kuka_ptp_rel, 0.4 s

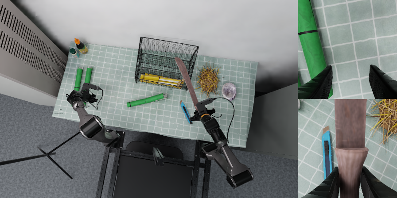R joints 30 58 -40 -12 50 8, 219 -206 163, 43 7 -90, 45 -88 14, 26. L joints 47 96 -55 -20 49 71, 246 477 80, 23 -6 -97, -22 -98 1, 47. Camera 40 73 1308, 19 2 -98, 11 -99 0

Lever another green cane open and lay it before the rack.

R: GRIP(0.0)
L: PTP_REL {A1 2.72, A2 3.16, A3 -4.44, A4 1.13, A5 0.59, A6 -4.20}
L: GRIP(48.0)
